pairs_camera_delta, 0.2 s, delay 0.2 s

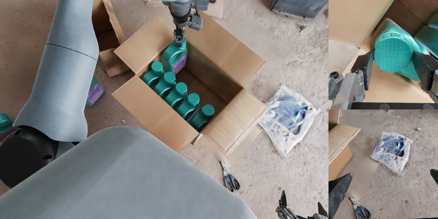R 400 255 757, 28 -56 78, 94 31 -12, 101. L 63 -278 1035, 5 30 95, -10 95 -29, 48. Camera 1184, 0 -30 -96

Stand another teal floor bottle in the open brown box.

L: position x=-1 y=+16 z=+51 rotation rx=-0.1 ry=-0.1 rz=+0.0 grip=-14
